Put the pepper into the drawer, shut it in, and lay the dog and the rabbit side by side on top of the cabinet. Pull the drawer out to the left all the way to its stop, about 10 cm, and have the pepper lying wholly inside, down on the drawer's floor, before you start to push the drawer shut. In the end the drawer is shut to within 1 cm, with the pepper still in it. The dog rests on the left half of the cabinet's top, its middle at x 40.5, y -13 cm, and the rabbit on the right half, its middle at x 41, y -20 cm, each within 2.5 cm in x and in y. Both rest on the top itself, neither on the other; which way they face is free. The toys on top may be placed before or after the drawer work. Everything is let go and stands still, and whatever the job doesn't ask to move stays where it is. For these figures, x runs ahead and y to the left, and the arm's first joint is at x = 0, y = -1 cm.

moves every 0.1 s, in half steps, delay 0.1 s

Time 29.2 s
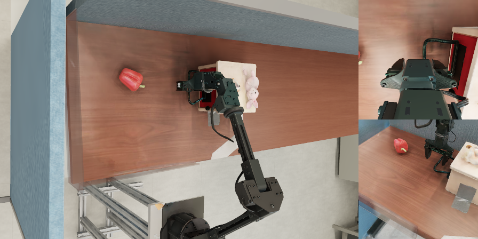C624 R629683266499600507400499495046

R419508497500496500473
R412504497501496503492
R426502499499494502500
R438502497
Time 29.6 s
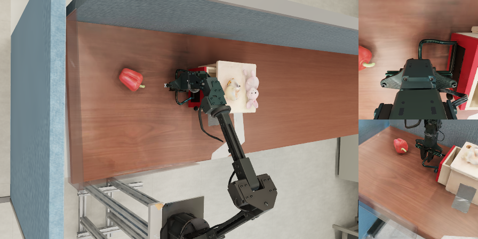C624 R619685265500600507400500495014

R447502498
R452500498
R456500499
R464498497
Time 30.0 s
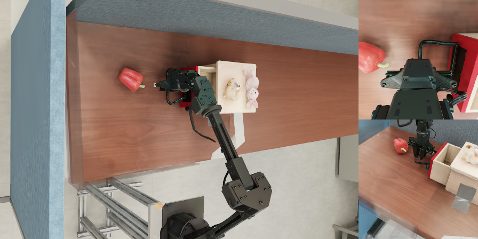C624 R612686265499600506400500494014

R469498497
R471498498
R468498499
R466498498
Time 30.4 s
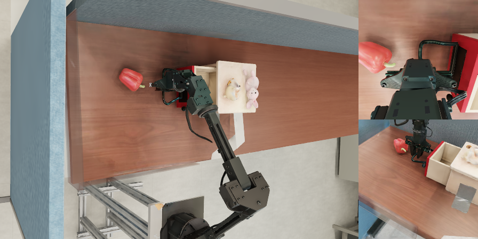C624 R609686265499600506400500494014

R466498498
R473498498
R479498496
R485498498
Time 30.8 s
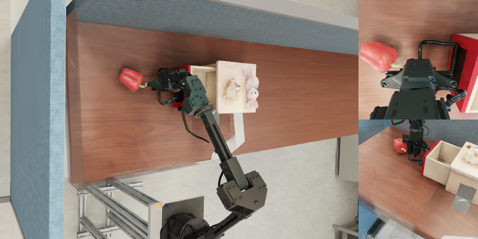C624 R606686265499600506400499494014

R487498499
R487498499
R487498499
R487498499
R491498499
R494500499
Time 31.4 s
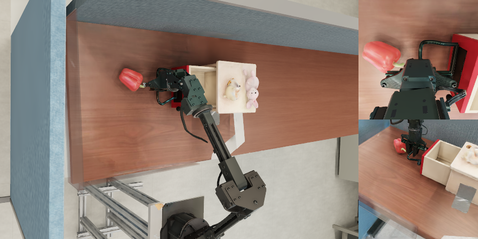C624 R605686265499600506400499493014

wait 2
R498474499
R500450500
R493436503
R488424509506500501500
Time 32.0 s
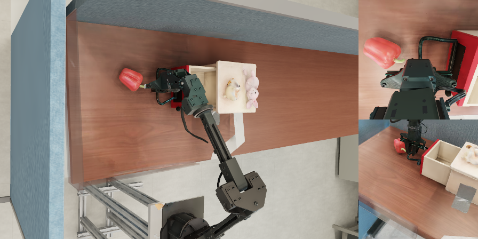C624 R605683264500600502400500493014

R481444512506484501539
R488472509503470502539
R492490509502464501526
R490498508500462500508
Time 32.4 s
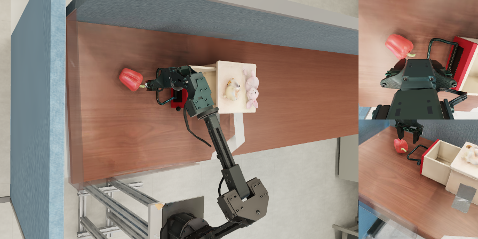C624 R599673266498600506402499478048

R488502509500462500500
R488510509500462500500
R486510508500462500500
R486512508500464500500
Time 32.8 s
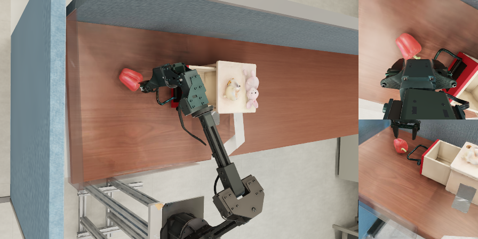C624 R595673268496600506413499451052

R497508505498478499500
R499508506498482499500
R499508509500478500500
R497510508501478498500
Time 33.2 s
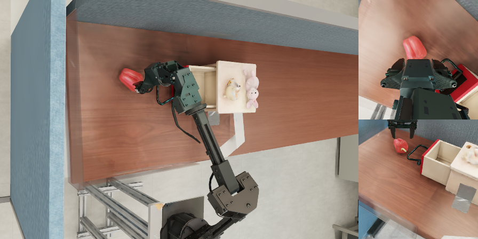C624 R592674269495600504424499435052

R502508504501488498500
R504510505500486500500
R507512507500480500500
R507514507501478498500
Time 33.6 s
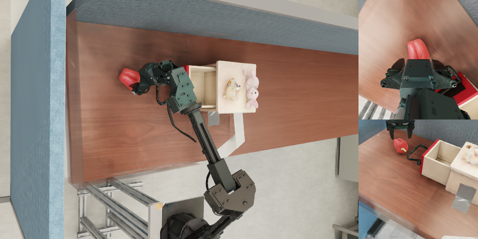C624 R589676269495600503434499425052

R506510506501484498500
R507504507502494501500
R509502508
R513500510
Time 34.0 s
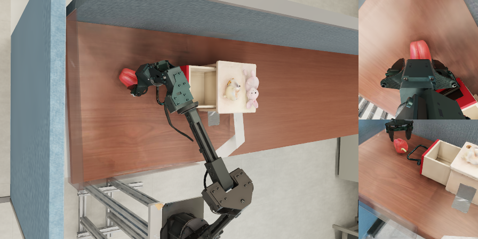C624 R589677269495600501441498419052

R514502508
R514502508
R509502505
R506502501
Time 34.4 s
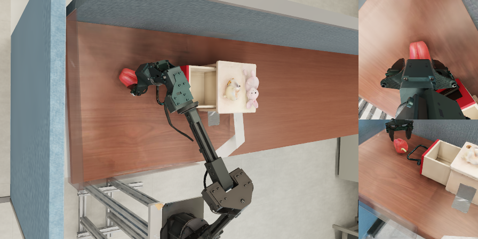C624 R588677270495600502442499419052

R503500502
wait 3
R504516500
R507530500
R507540497
R506544494
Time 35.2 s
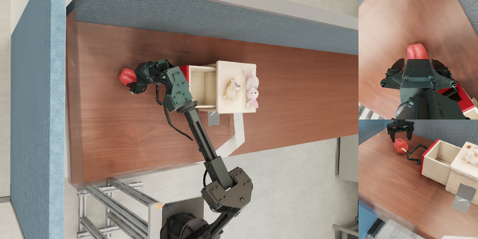C624 R589680271494600505442500419052

R500542496
R500538496
R502526497
R503518495
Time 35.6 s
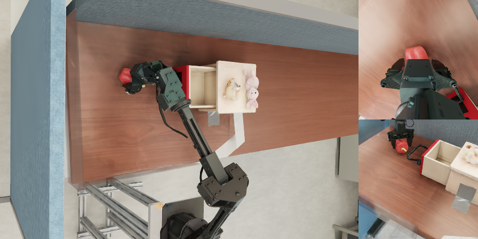C624 R589687271494600504442500419052

R500510496498500499460
R500506496498500499460
R500502496498500499460
R502502497498500499460
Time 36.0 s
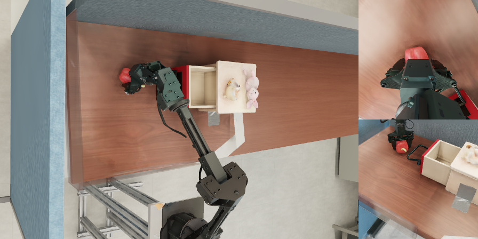C624 R589688271494600504442500419048

R502504497498500499460
R500490496
R499474497
R501452498
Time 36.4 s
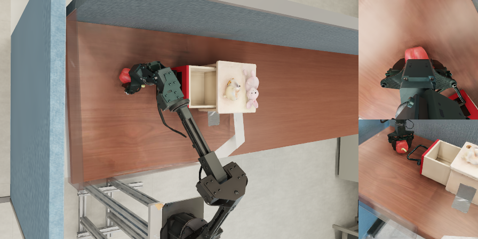C624 R589688271495600503442500419048

R501434498
R499428502
R498436503
R498460503
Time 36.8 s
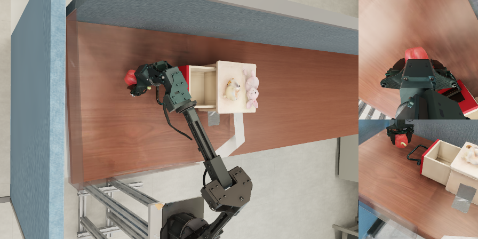C624 R589679269496600501442498419048

R498480503
R499490502
R499490502
R499492502
R499492502
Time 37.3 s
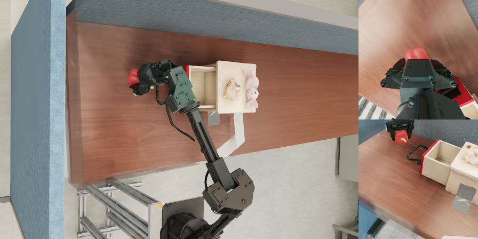C624 R589676270495600501442498419048

R500494500
R500496500
hold
hold
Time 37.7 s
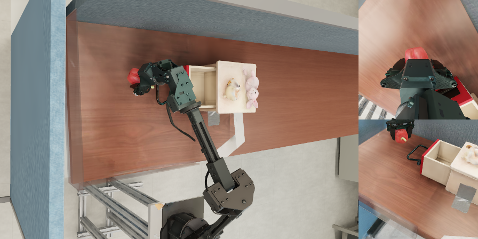C624 R589676270495600502442499419048

hold
R517486499
R533474497500496500490
R564458495500494500490
R587450493500494500490
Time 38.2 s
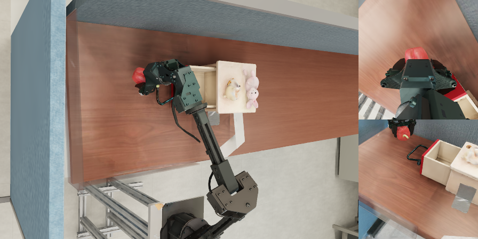C624 R593671270495600503444499417048

R590456495500494500490
R583464495500496500490
R574470494500496500490
R575478492498496499490
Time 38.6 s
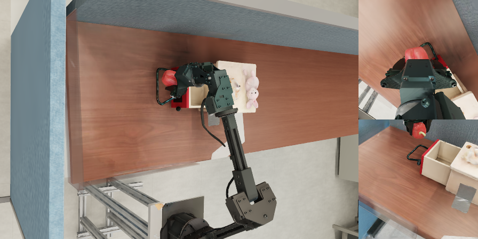C624 R609663269495600503449500414048

R577484493497496501490
R579488495499496502490
R580498493499496502490
R581502491498494499490
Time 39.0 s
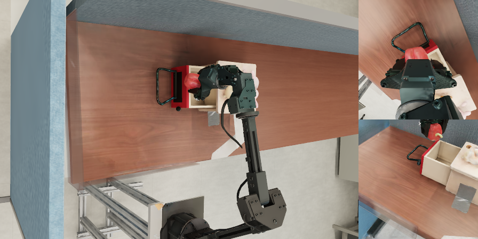C624 R623659269496600502454500411048

R561506493
R541524495
R527542498
R513556498
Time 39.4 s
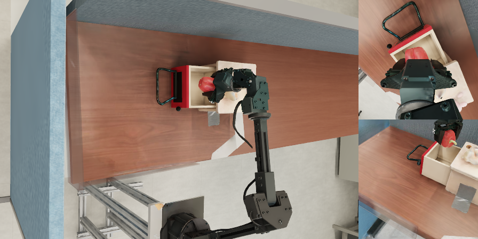C624 R633660268496600502456500410048

R507560497
R502566497
R502566497
R499542497
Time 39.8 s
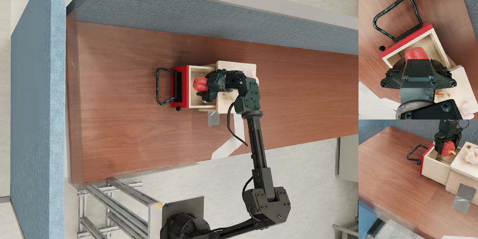C624 R634670268496600503456501410048

R500538496
R500540500
R498544496
R499534494
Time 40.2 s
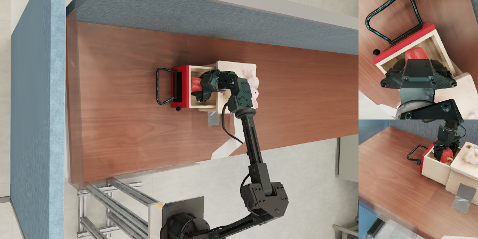C624 R635676268496600503456501410048

R499528497
R499526497
R498526496
R498526496
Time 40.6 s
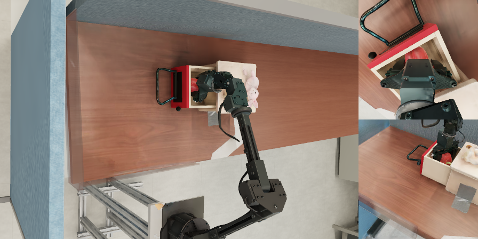C624 R635680268496600502456500410048

R499526497
R498526496
R499520497
R498514496499498502514
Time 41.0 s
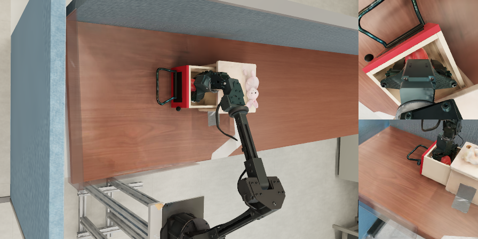C624 R635683268496600502456500410048

R498510499499498502506
R498508499500500500505
R497510498
R498508499
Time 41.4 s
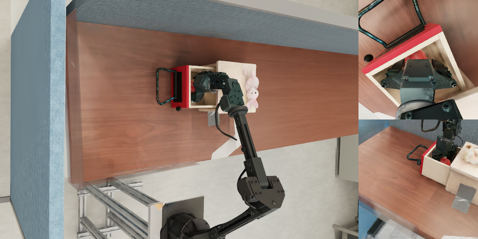C624 R635684268496600502456500410052

R499508497
R499506497
hold
hold
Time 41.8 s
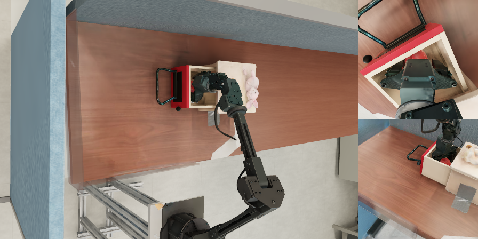C624 R635684268496600502456500410052

hold
R500488500500496500500
R501474503500494500500
R498460503
R498450503502496501500
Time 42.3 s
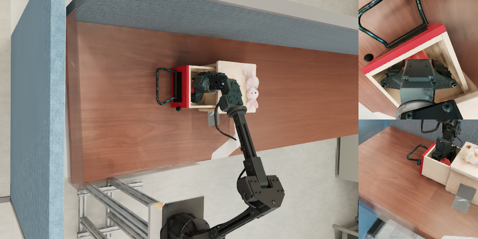C624 R635684267496600500458498409052

R500430504
R499404502
R476390501502492501500
R456414503503488499500
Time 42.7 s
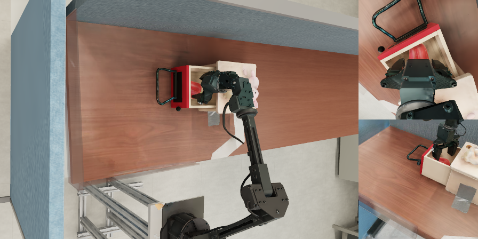C624 R634672267495600500459498409052

R439452500503482499500
R420482500503476499500
R417494498502476501500
R443496498502482501500
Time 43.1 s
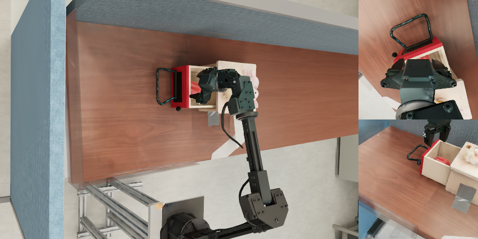C624 R623665267495600499469498405052

R443498498503482499500
R433500498503480499500
R422502497500476500500
R438500497500482500500
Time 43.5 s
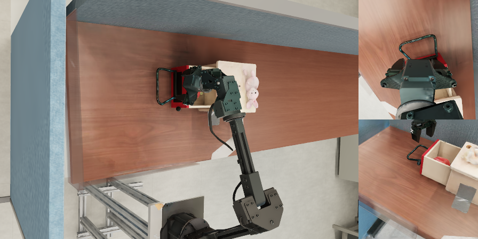C624 R611665267495600499480498402052

R451520500502480501500
R451540500502476501500
R447552498501474498500
R460562496498478499500
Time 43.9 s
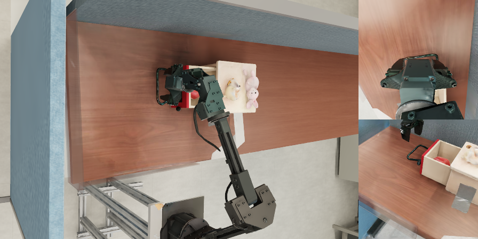C624 R601669267494600501494500400052

R477572495498482499500
R493578496498488499500
R496548495498492499500
R524528499
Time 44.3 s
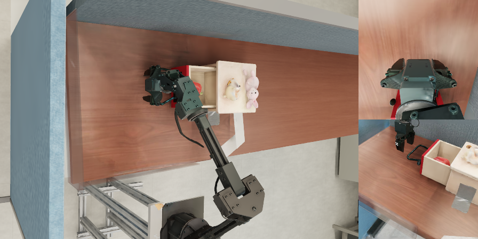C624 R596682267494600500505500400052

R547520503
R566510503
R580500504
R584494505
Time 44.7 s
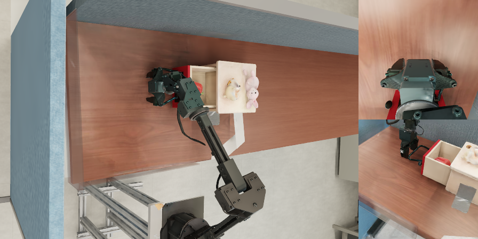C624 R602687267494600499509499400052

R586494506
R564492507
R554492508
R548492506
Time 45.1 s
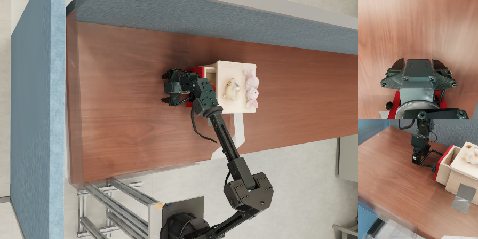C624 R614687267494600497508497400052

R546492505
R543492506
R535490505
R530492505
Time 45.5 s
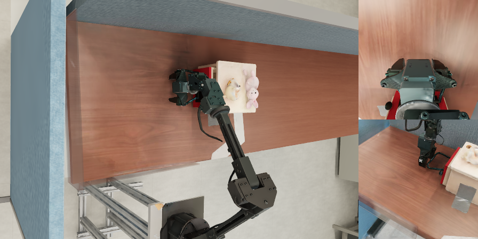C624 R620687267494600497508497400052

R527490505
R528492503
R527492505
R528492503
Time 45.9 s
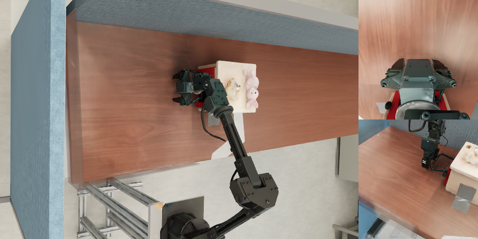C624 R623687267494600497508498400052

R524492503
R517492503
R514492504
R511492505
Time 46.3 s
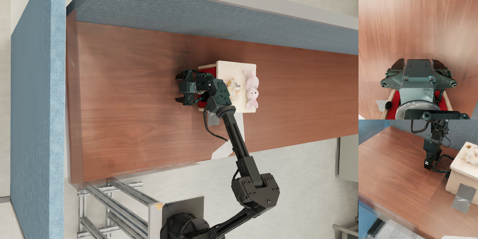C624 R625687267494600497508498400052

R512492503
R511492505
R510492504
R504496500
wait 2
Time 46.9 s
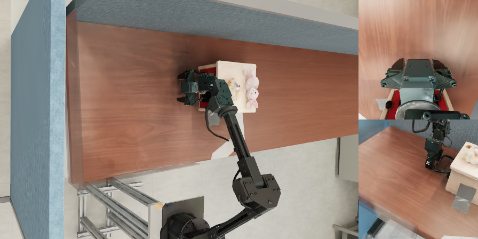C624 R626687268494600498507498400052

hold
R487490502
R471482501
R458454500
R444434499
R450432502
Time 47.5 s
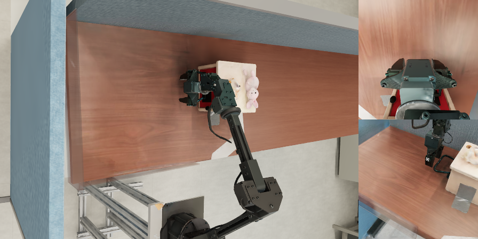C624 R624681267494600497505497400052

R457440501
R474468500
R484490499
R485500498
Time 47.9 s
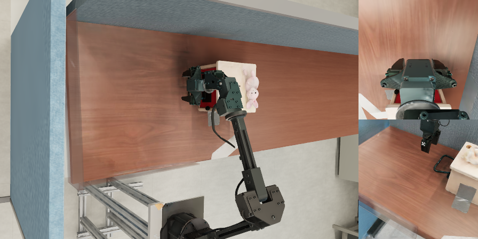C624 R620671268494600499506499400052

R486502496
R488502497
R488502500
R494502499
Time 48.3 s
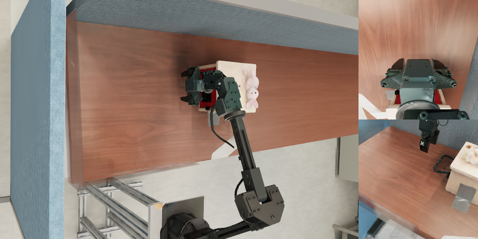C624 R619671268494600498507499400052

hold
hold
hold
hold
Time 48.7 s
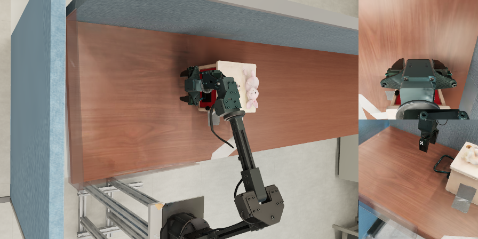C624 R618671268494600498507499400052

hold
hold
hold
hold
